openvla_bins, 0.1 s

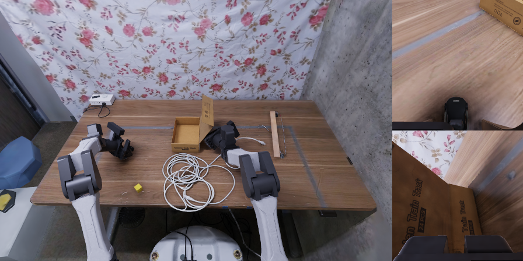R 29 36 1049, -46 -37 81, 46 68 57, 0. L -360 108 1055, 50 1 87, 78 43 -45, 71. Camera 837, -2 -70 -71

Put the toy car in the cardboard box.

128 128 128 128 128 128 5 128 128 128 128 128 128 245
